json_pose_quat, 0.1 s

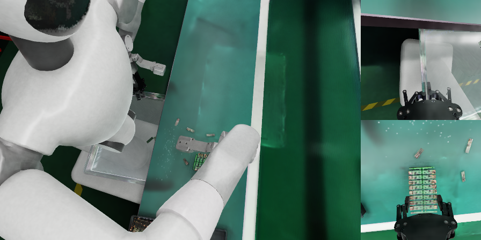R 378 -7 73, -7 0 -100, -7 100 0, 64. L 3 218 -65, 33 -26 -91, 13 -94 31, 3. Camera 308 -167 842, -11 33 -94, 95 32 0
{"right": {"position": [0.378, -0.007, 0.073], "rotation": [0.036, 0.034, -0.999, 0.001], "gripper": 0.064}, "left": {"position": [0.003, 0.218, -0.065], "rotation": [0.146, 0.973, 0.092, 0.154], "gripper": 0.003}}

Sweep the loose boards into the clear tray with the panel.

{"right": {"position": [0.377, -0.006, 0.060], "rotation": [0.036, 0.035, -0.999, 0.001], "gripper": 0.024}, "left": {"position": [0.003, 0.219, -0.065], "gripper": 0.000}}
